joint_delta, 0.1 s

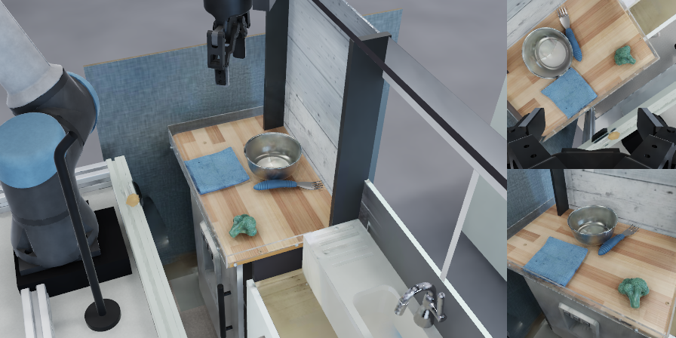R joints -204 -115 118 -94 -90 12, 342 -5 294, 2 0 -100, -59 -80 -1, 85. Camera 80 -820 811, 26 71 -65, 94 -35 0

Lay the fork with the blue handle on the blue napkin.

R477548582357526332500
